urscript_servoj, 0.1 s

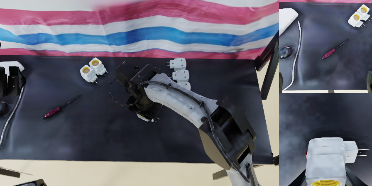R joints 47 125 100 -65 -3 74, 283 1 49, -3 4 -100, -46 -89 -2, 37. L joints 14 78 99 -84 7 12, 278 356 310, 47 -1 -88, 0 -100 1, 98. Camera 1 -8 877, 39 3 -92, 2 -100 -2
servoj([0.8130, 2.1826, 1.7463, -1.1294, -0.0505, 1.2924]) # right
rq_move(160) # right
servoj([0.2406, 1.3563, 1.7215, -1.4631, 0.1206, 0.2049]) # left
rq_move(0) # left

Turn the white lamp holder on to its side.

servoj([0.9019, 2.0858, 1.6168, -0.9731, 0.2211, 1.3364]) # right
rq_move(255) # right
